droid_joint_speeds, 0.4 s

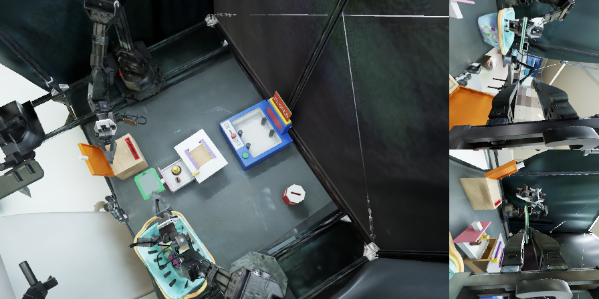R joints 37 0 52 43 -63 -115, -141 -58 225, -1 100 1, -1 -1 100, 5. L joints -47 -12 52 -52 -48 -65, -214 106 253, -20 -97 -9, 20 -13 97, 30. Camera -33 -301 1193, 15 26 -95, 86 -50 0

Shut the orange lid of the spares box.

[-0.12, -0.13, 0.15, -0.13, 0.02, 0.32, 1.00, 0.25, -0.28, -0.07, 0.29, 0.83, -0.39, 0.50]
